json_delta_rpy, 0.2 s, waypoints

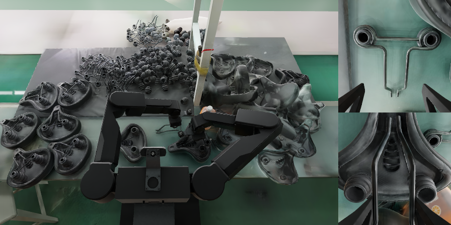R 309 -222 131, 2 -7 -100, 97 24 0, 49. L 427 -97 88, 1 -1 -100, -99 -17 -1, 73. Camera -151 -47 1166, 51 -2 -86, -1 -100 1

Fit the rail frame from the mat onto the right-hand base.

{"right": {"position": {"x": -2.8, "y": 8.1, "z": -5.6}, "rotation": {"roll": 0.7, "pitch": 0.2, "yaw": -0.6}, "grip": 0.30}, "left": {"position": {"x": 0.9, "y": -0.5, "z": 1.4}, "rotation": {"roll": -0.1, "pitch": -0.1, "yaw": 0.0}, "grip": 0.74}}
